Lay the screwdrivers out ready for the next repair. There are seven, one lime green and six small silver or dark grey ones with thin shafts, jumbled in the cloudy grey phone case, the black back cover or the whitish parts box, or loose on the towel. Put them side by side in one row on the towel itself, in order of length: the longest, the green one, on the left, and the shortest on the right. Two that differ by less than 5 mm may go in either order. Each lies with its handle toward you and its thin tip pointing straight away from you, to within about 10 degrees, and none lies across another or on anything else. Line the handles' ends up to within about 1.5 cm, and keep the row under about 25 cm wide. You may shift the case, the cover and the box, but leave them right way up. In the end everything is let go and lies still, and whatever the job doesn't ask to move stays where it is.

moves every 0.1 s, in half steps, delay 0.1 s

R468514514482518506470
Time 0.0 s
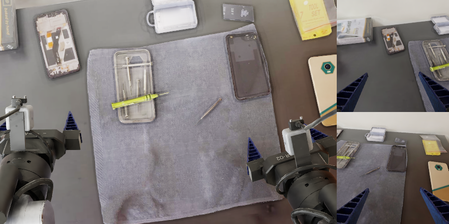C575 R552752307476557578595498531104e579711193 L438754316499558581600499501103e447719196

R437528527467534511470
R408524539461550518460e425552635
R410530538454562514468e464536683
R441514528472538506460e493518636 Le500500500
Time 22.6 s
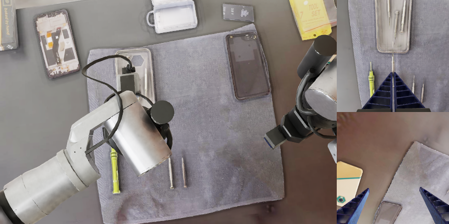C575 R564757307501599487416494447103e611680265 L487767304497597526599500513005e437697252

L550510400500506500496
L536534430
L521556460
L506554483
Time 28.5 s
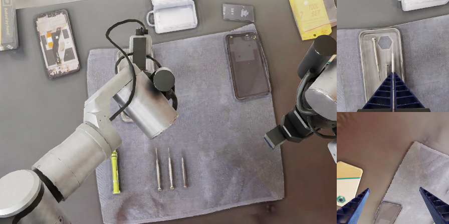C575 R564757307501599487416494447103e611680265 L487776337499591541600501502005e449691260

L499424459
L498450418502498498496
L496480387502496498496
L494500368498498498496
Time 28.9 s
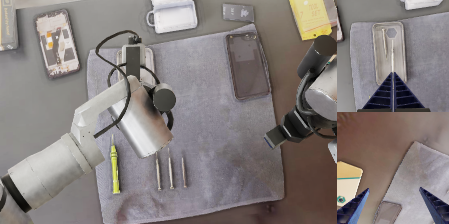C575 R564757307501599487416494447103e611680265 L485766322497591542600501506005e437692256

L491500371500498498496
L491502371500498498496
L494504370498498498496e462538428
L495530403e480538434
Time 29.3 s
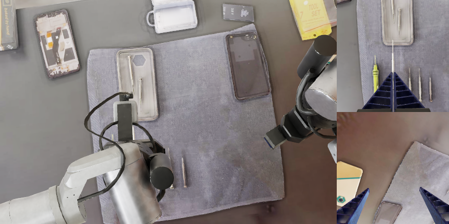C575 R564757307501599487416494447103e611680265 L482767296496590543600501509005e427698244

L498558432498498498496
L497560469
L498552489
L498526502500500500514
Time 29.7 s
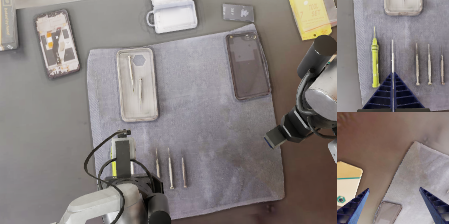C575 R564757307501599487416494447103e611680265 L482778287496591542600500509005e425703236

L498510500500500500510
L500502502502500500507
hold
hold
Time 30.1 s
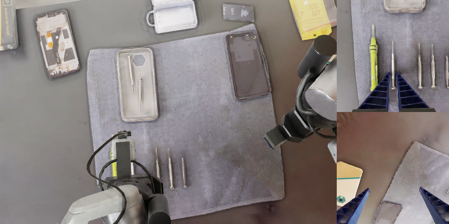C575 R564757307501599487416494447103e611680265 L482779287496590542600500509014e425703236

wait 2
L500460508
L499420516
L500424574503498495500
L496456614503496495500
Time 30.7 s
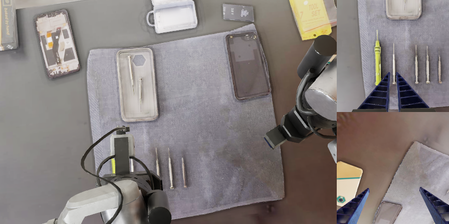C575 R564757307501599487416494447103e611680265 L482769291497591541600499509014e426701240

L487478636503494497500
L489490635503496495500
L487494636503494495500e544486542
L487494636501492496500e555484547
